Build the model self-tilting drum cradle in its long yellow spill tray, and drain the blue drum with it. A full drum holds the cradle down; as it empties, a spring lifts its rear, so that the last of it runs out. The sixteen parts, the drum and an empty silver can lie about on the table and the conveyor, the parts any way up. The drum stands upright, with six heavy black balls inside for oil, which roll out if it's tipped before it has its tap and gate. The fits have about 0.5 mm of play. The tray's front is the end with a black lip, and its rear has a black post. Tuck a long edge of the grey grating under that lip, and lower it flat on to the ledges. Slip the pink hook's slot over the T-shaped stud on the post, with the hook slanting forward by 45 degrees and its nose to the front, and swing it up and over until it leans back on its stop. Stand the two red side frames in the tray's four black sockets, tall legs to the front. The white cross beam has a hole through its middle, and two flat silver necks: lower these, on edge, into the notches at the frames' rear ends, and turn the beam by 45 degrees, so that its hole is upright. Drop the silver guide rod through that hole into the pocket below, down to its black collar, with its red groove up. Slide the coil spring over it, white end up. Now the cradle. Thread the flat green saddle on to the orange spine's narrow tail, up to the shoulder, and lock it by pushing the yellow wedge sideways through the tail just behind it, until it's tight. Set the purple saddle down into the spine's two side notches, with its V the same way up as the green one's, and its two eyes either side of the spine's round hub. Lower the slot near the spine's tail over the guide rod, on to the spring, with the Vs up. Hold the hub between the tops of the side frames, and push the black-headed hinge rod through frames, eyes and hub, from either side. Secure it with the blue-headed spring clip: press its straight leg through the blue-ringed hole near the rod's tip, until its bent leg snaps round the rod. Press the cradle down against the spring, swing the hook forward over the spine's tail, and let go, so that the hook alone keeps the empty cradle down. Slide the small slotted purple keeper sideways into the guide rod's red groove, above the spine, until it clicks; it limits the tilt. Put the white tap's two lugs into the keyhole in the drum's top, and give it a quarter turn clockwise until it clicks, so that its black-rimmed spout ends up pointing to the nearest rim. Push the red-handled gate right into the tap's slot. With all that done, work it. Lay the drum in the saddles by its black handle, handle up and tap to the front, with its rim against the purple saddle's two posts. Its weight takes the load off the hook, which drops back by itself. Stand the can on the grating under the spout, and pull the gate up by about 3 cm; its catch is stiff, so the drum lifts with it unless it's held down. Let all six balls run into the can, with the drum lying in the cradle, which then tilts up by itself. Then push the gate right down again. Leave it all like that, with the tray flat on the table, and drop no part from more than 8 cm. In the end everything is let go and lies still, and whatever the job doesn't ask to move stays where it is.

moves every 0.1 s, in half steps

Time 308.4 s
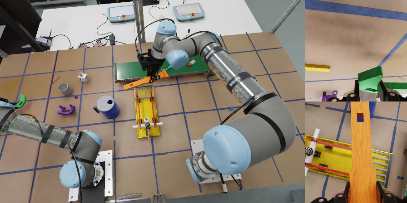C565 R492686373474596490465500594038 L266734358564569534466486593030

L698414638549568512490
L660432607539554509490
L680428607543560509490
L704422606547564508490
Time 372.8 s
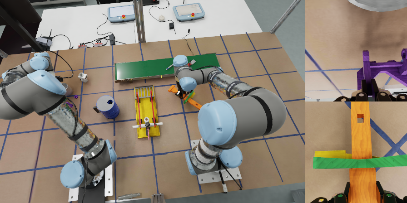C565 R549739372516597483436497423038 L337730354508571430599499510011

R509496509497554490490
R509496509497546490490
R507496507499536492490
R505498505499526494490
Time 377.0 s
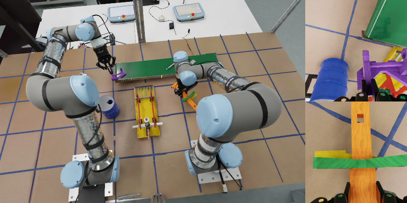C565 R551738373516596477418500442038 L429706400523586454590499543011

L794538519501484492490
L731528509501488494490
L818534489497484490490
L748526485497488492490
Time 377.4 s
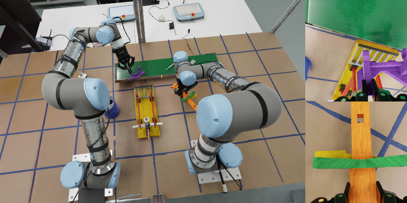C565 R551738373516596477418500442038 L465711402529585456587496549011

L822528457494484487490
L749522460493488491490
L797522432489488489490
L723516443491490491490
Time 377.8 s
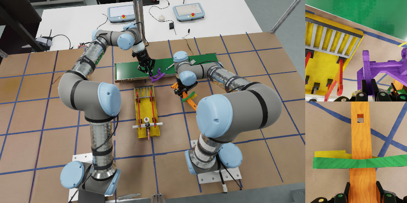C565 R551738373516596477418500442038 L499713398535583456584493554011

L737514427489492491490
L698512430491492491490
L646508446493494493490
L595506462495496495490
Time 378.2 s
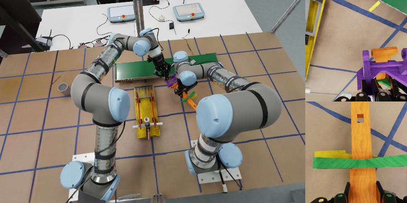C565 R551738373516596477418500442038 L523715390539580454582492557011

L551504478
L526504489
L511502495
L504502499
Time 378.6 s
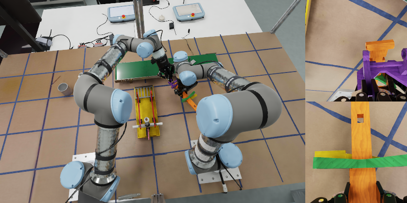C565 R551738373516596477418500442038 L528715388540579454581492558011

hold
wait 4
L500504498
L503506494
L505508493
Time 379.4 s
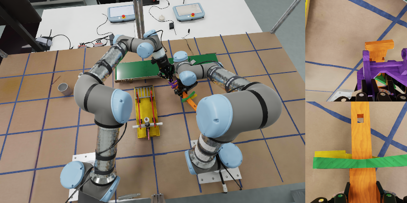C565 R551738373516596477418500442038 L528715388541579454581492558011

L505510489
L508508487
L508506487502500500490
L507504489
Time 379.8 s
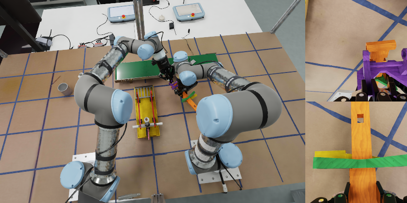C565 R551738373516596477418500442038 L529717387540579454581492558011

L507504489
L505504491
L505502491
L505502491
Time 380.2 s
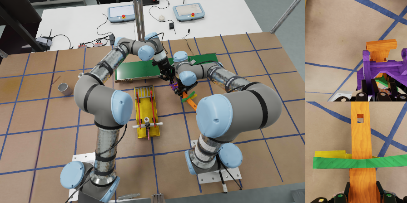C565 R551738373516596477418500442038 L530717386540579454581492558011

L505502493
L505502493
L503502492
L503502492
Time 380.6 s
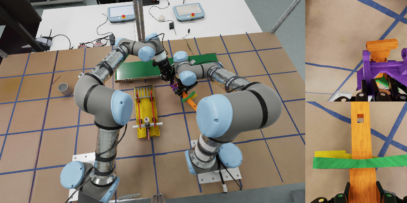C565 R551738373516596477418500442038 L530718385540579454581492558011

L503502492
L505502493
L505502493
L505500493
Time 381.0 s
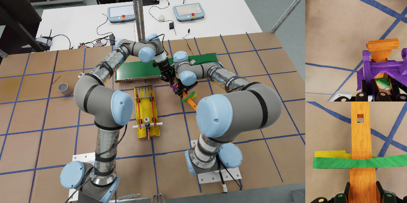C565 R551738373516596477418500442038 L530719384540579454581492558011

L503500492
L503498494
L502498496
L502498496
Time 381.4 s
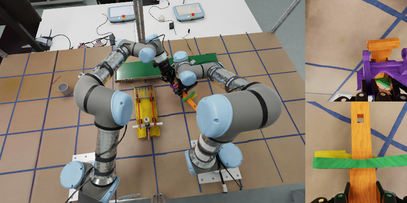C565 R551738373516596477418500442038 L531719384540579454581492558011

L500496498
L500496498
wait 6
L500504500
L500506500
L500508500
L500510500500502502490
L500512500
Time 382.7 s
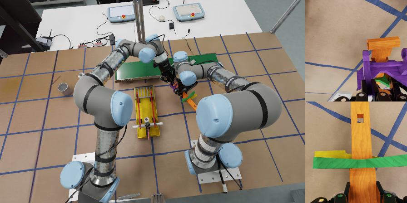C565 R551738373516596477418500442038 L531719383540579454581492558011

L500512500
L500510502
L500510502
L502508502
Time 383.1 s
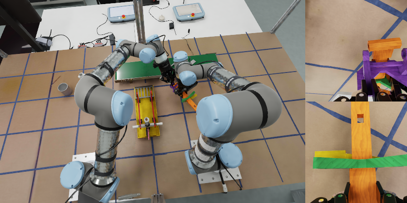C565 R551738373516596477418500442038 L531720383540579454582492557011

L502508502
L502506502
L504504502
L504504500
L504504500
L502504502498500498490
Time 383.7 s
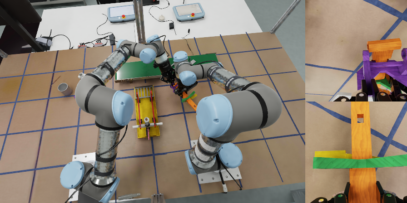C565 R551738373516596477418500442038 L531720383539579454582493557011

L501504504494500497490
L499504506490498497490
L499504506486498496490
L499504506486498496490
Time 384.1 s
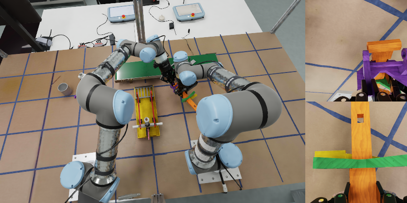C565 R551738373516596477418500442038 L531721384540577451582493557011

L499504506486500496490
L499502506486500496490
L497502506486500496490
L497502506488500497490
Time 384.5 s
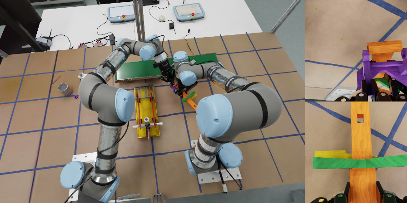C565 R551738373516596477418500442038 L531721385542574447582496558011

L497502506488500497490
L497504506490498497490
L497504506488498497490
L497504506490498499490
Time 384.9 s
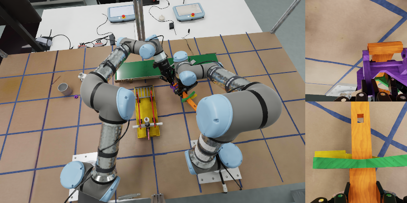C565 R551738373516596477418500442038 L531722385543571444581497558011

L498504504492500499490
L498504504
L498504502
L498506502
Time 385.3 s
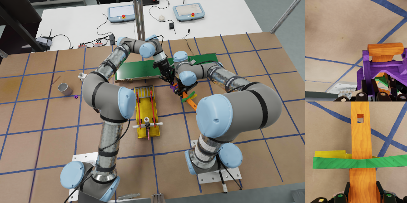C565 R550738373516596477418500442038 L531722386543569442581498558011

L498504502
hold
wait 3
L498502500498500498490
L498504502497500496490
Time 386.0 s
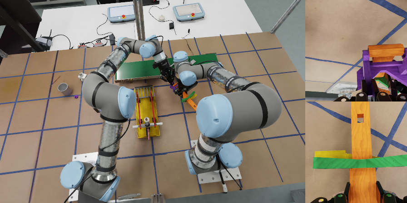C565 R550738373516596477418500442038 L531723386543569442581498558011

L498506502
L500506500
L500506500
L500506500
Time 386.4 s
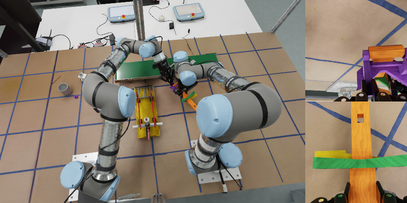C565 R551738373516596477418500442038 L531723386544568441581498558011

L500506500
L500506500
L500506500
L500506500
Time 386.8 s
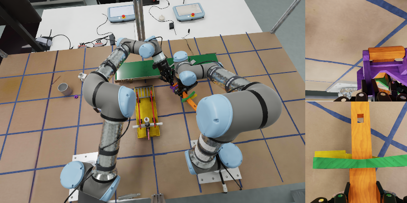C565 R551738373516596477418500442038 L531724386544567441581498558011

L500506500
L500506500
L500506500
hold
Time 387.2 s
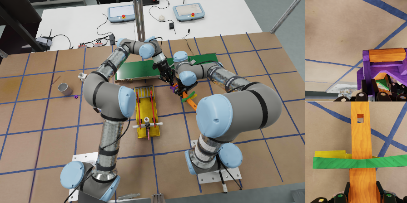C565 R551738373516596477418500442038 L531725386544567441581498558011

hold
hold
hold
hold
L500498498498500500527
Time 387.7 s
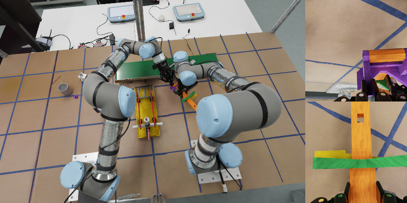C565 R551738373516596477418500442038 L531725386544567441581498558011

L500498498498500500527
L500498498498500500527
L500498498500500500527
L502496500500500500520
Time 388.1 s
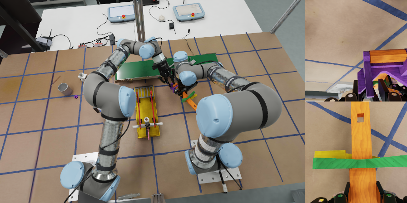C565 R551738373516596477418500442038 L530725386544567440581498558036

L502496500
L502496500
L502496500
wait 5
L493492507
L488484515
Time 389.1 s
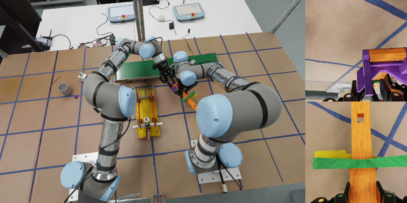C565 R551738373516596477418500442038 L531725386544567440581498558038

L483478522
L478474528
L476474531
L476474531
